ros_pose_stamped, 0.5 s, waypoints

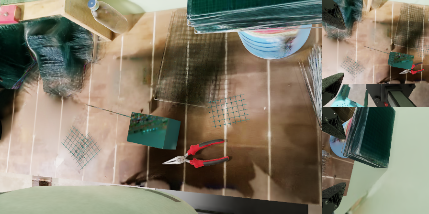R 367 -331 294, 77 23 -59, 27 -96 -2, 92. L 235 373 321, 0 -26 -97, -100 -1 0, 92. Camera 156 -210 805, 13 38 -92, 5 -93 -38
right_pose: {position: {x: 0.3670, y: -0.3312, z: 0.2935}, orientation: {x: -0.884, y: -0.118, z: -0.446, w: 0.071}}
right_gripper: {position: 0.0924}
left_pose: {position: {x: 0.2351, y: 0.3729, z: 0.3214}, orientation: {x: 0.704, y: -0.698, z: 0.093, w: 0.092}}
left_gripper: {position: 0.0924}

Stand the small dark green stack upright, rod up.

left_pose: {position: {x: 0.2156, y: 0.2505, z: 0.1653}, orientation: {x: 0.614, y: -0.678, z: 0.270, w: 0.300}}
